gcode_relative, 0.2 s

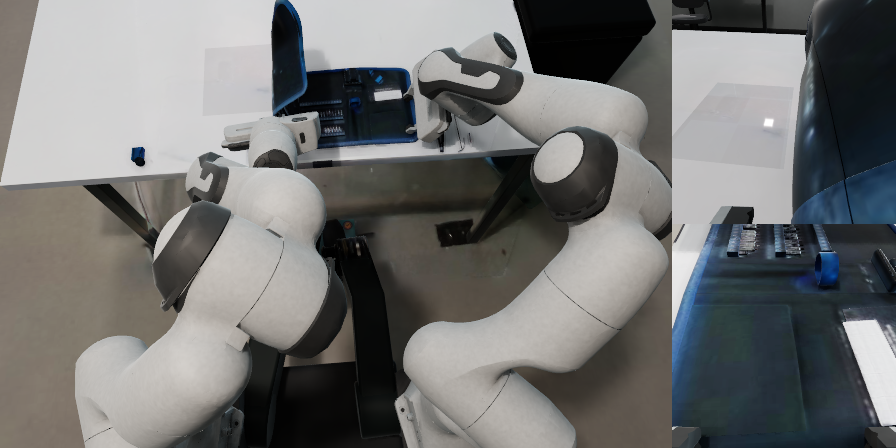R 659 -266 22, 7 55 -83, 100 -6 5, 77. L 599 57 115, 78 7 -62, 10 -100 1, 27. Camera 2 -49 983, 37 -2 -93, -8 -100 -1

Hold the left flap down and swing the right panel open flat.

T1 G91 G1 X0.0 Y0.0 Z0.0 A0.0 B0.0 C0.0 S77.9
T2 G91 G1 X-0.9 Y21.0 Z-7.8 A0.9 B0.4 C1.7 S50.3
